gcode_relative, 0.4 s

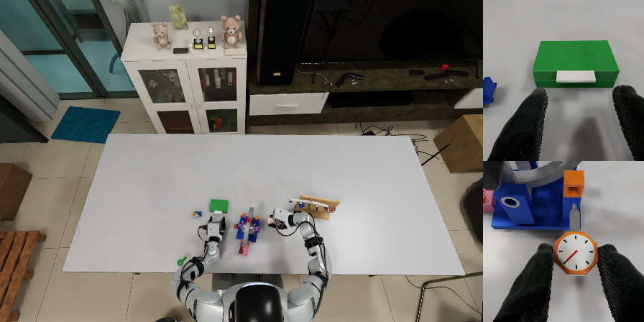R 337 -101 68, 17 74 -65, 97 -23 0, 31. L 361 148 35, 96 -7 -26, -7 -100 0, 48. Camera 28 42 1169, 49 -1 -87, -1 -100 0

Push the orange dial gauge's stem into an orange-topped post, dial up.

T1 G91 G1 X-0.3 Y-1.0 Z-1.7 A-0.4 B0.2 C0.0 S0.0
T2 G91 G1 X0.0 Y0.0 Z0.0 A0.0 B0.0 C0.0 S48.1
